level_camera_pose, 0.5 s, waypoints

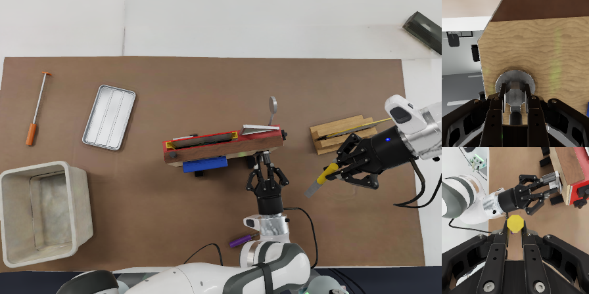R 278 554 14, -54 77 -35, 4 43 90, 18. L 147 716 57, -13 1 99, -99 -5 -13, 27. Camera 885, 2 99 13, 100 -3 0
R570638253446577465504543590018 L537679264487501599401495487027

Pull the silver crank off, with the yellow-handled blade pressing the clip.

R549618264459582461429498571000 L537679264487501599401495487000
